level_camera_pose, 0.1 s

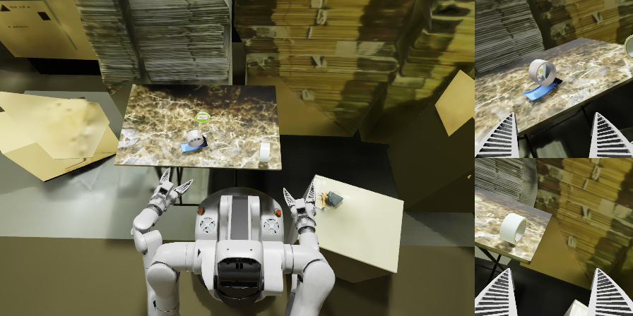R 286 1189 498, 4 36 93, 94 -33 9, 118. L -271 1202 563, 27 45 85, 89 22 -40, 109. Camera 1311, 0 88 48, 100 0 0
R572797375504536593594467509118 L432801391527545585589522460109

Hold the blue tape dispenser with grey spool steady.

L427800400537547580584519450105
